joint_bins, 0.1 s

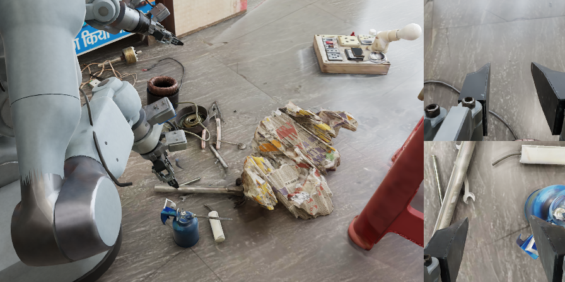R joints -93 40 -6 130 79 -11 67, 183 -222 161, 32 -8 -94, -30 -95 -2, 48. L joints 77 -67 -17 -109 -31 37 -20, 479 216 212, 77 -4 -64, -5 -100 0, 31. Camera -138 -844 1008, 40 57 -72, 81 -58 -1

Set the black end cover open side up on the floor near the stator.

139 131 119 125 122 112 124 61 128 128 128 128 128 128 128 75
